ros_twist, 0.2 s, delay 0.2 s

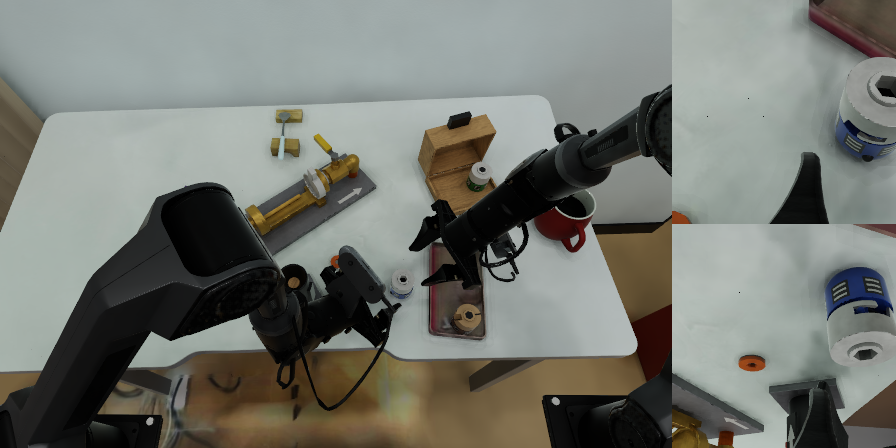R 257 -130 100, -10 55 -83, -98 -19 -1, 57. L 227 -58 57, 45 -66 -60, -82 -57 0, 65. Camera -10 0 728, 48 2 -87, -3 -100 -3

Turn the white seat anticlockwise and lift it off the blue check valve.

right_twist: {linear: {x: 0.000, y: 0.000, z: 0.000}, angular: {x: 0.00, y: 0.00, z: 0.00}}
right_gripper: {position: 0.058}
left_twist: {linear: {x: -0.002, y: 0.001, z: 0.003}, angular: {x: -0.01, y: -0.01, z: 0.00}}
left_gripper: {position: 0.066}
